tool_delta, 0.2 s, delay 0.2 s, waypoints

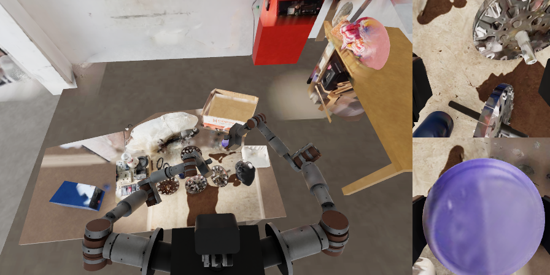R 108 1213 623, -40 91 6, 12 -1 99, 67. L -23 1174 442, 29 94 17, 52 -1 -86, 72. Camera 1336, -2 88 48, 100 2 0

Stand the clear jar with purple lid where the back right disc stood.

R584487535500501500496 L500500500500500500500
